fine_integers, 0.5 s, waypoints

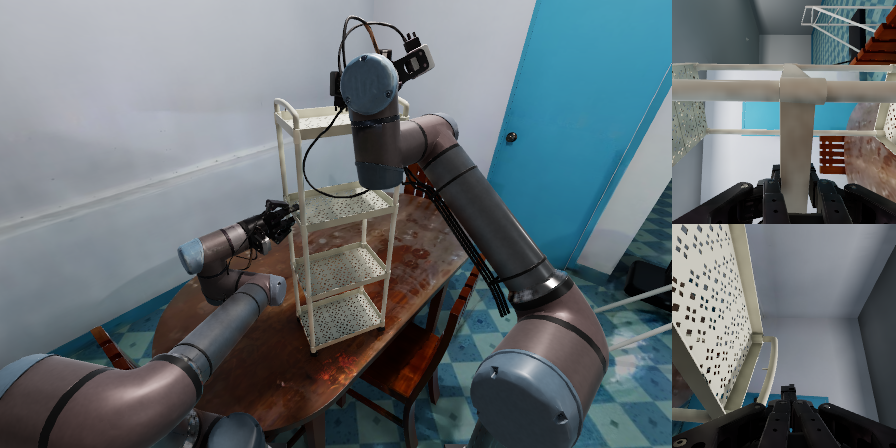R 435 -34 902, 97 -22 -14, 13 -4 99, 0. L 444 195 565, 68 -73 1, 1 0 -100, 27. Camera -310 68 1005, 84 1 -54, 1 -100 -1
43531,-3435,90237,14189,11291,9931,24,44363,19460,56478,-6921,17735,-17890,2729

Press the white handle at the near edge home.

54458,-5921,89222,14093,11367,9986,2,44354,19481,56520,-7045,17790,-17835,0
